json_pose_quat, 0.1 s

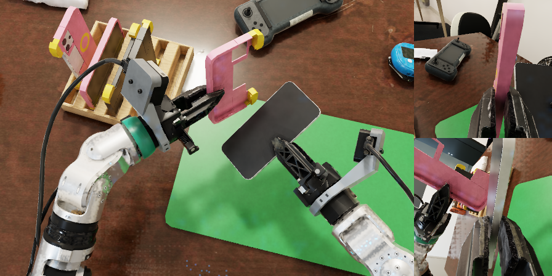R 321 -43 130, 66 74 -16, 21 -39 -90, 7. L 362 69 171, 72 -69 -6, -67 -72 20, 10. Camera 120 25 705, 31 7 -95, 22 -98 0
{"right": {"position": [0.321, -0.043, 0.130], "rotation": [0.542, -0.754, 0.115, -0.353], "gripper": 0.007}, "left": {"position": [0.362, 0.069, 0.171], "rotation": [0.319, 0.701, -0.201, 0.605], "gripper": 0.010}}

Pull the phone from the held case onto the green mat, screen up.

{"right": {"position": [0.343, -0.027, 0.099], "rotation": [0.506, -0.757, 0.269, -0.315], "gripper": 0.000}, "left": {"position": [0.387, 0.109, 0.164], "rotation": [0.183, 0.718, -0.119, 0.661], "gripper": 0.000}}
